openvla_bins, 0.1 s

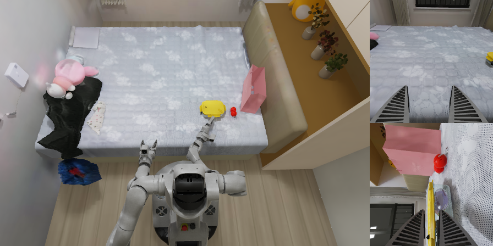R 236 -36 1638, 47 -71 52, -4 57 82, 28. L -251 133 1377, -2 -54 84, 100 -1 2, 86. Camera 1501, 2 -46 -89

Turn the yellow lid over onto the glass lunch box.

127 132 115 121 125 131 146 128 128 128 128 128 128 185
